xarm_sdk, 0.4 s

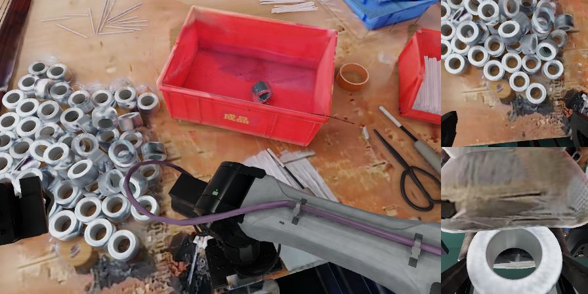R 141 -13 130, -35 -2 -94, 5 -100 1, 61. L 273 289 311, 46 -1 -89, -1 -100 1, 90. Camera 100 37 702, 46 -9 -88, -20 -98 0
right.set_servo_cartesian([141.0, -13.3, 130.1, 179.6, 20.7, 2.6])
right.set_gripper_position(575)
left.set_servo_cartesian([272.6, 289.3, 310.8, 179.6, -27.5, -0.4])
left.set_gripper_position(850)

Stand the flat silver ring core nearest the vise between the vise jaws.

right.set_servo_cartesian([140.9, -14.4, 113.1, 179.3, 25.2, 3.2])
right.set_gripper_position(186)
